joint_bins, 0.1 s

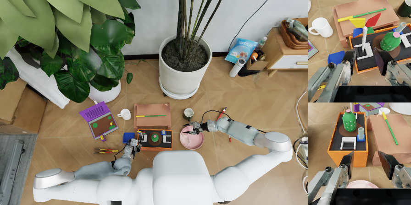R joints 12 27 -92 87 52 27 -36, 381 -157 252, 9 84 -53, 100 -10 0, 46. L joints 15 -9 78 -137 -68 -2 -44, 310 182 288, 66 -25 -71, -35 -94 0, 33. Camera 44 59 1506, 41 0 -91, -5 -100 -2

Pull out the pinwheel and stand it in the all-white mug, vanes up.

128 128 128 128 128 128 128 118 128 119 127 137 125 128 128 67
